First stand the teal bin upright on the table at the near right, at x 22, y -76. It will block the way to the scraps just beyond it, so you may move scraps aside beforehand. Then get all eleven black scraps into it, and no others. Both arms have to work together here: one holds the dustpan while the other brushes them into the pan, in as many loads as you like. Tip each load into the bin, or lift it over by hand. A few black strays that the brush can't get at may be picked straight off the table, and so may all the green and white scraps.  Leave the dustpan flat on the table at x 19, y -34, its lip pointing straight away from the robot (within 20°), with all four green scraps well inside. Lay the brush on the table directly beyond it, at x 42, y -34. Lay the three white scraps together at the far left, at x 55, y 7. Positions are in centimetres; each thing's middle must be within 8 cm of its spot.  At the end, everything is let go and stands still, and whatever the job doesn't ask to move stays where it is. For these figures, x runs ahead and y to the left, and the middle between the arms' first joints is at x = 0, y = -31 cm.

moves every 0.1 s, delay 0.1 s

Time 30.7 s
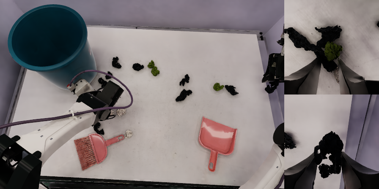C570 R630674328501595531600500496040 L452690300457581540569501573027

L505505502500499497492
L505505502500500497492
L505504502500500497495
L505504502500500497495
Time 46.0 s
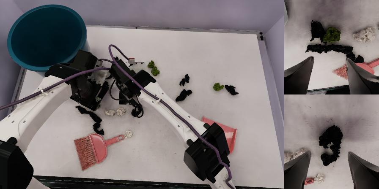C570 R495685308500595530600500499069 L449679302504599514589502454060

R503474496
R502475497
R502479497
R503482496
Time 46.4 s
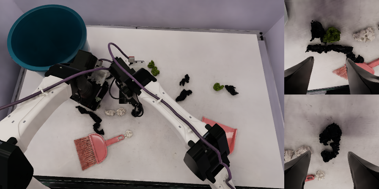C570 R495683308501595530600500499069 L449679302504599514589502454060

R502483496
R502483497
R502483497
R501484498
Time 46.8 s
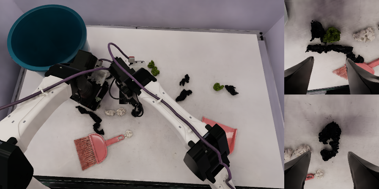C570 R495682307501596529600499499069 L449679302504599514589502454060

R500485499
R500486500
R499488501
R499491501
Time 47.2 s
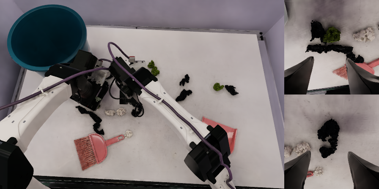C570 R496680307501596529600499499069 L449679302504599514589502454060

R499497501
R499502500
R500505500
R500505500
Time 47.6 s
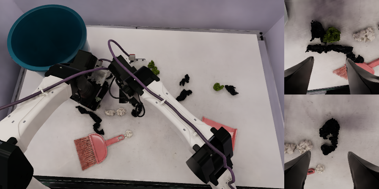C570 R495678307500595531600500499069 L449679302504599514589502454060

R500505500
R500505500
R500504500
R500504500
R500504500
R500504500
R513502504500505499491 L503500499498507500500
R527499507500510499491 L507500499496515500500
R539500510500514499493 L509500499495522501500
R547495514501517500500 L509502495493526501500
R549490521503519502500 L507503493492528502500
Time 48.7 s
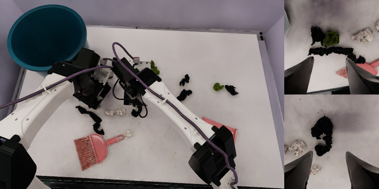C570 R503681306505596526600497492061 L451678305505599513582503443060

R548490522504520502500 L504503493492528502500
R546493519504519501500 L502503494493529503500
R545497516503518501500 L501503494494530503500
R545498515503518500500 L501502495494530503500
